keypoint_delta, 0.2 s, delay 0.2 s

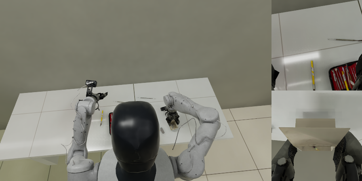R 262 1196 483, 13 91 -39, 94 1 34, 57. L -301 954 634, 7 57 82, 100 1 -9, 120. Camera 1234, -2 83 56, 100 3 0

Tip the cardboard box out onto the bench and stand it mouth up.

R496519516518483472509481469
